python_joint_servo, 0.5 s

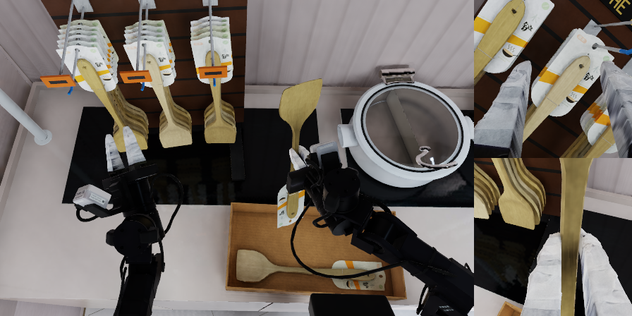R joints 56 118 -129 22 -33 10, 403 47 365, 88 37 -30, 36 -93 -9, 16. L joints 2 77 -52 -56 17 -37, 368 386 471, 85 32 41, -1 -78 63, 49. Camera 72 161 1042, 42 2 -91, 3 -100 0
right.servo_j([0.973, 2.067, -2.244, 0.388, -0.582, 0.171])
right.gripper.move(0.016)
left.servo_j([0.028, 1.337, -0.904, -0.986, 0.303, -0.646])
left.gripper.move(0.049)

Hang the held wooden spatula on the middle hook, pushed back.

right.servo_j([1.018, 2.204, -2.215, -0.343, -0.919, 0.556])
right.gripper.move(0.000)
left.servo_j([-0.401, 1.360, -0.884, -1.116, 0.686, -0.879])
left.gripper.move(0.050)
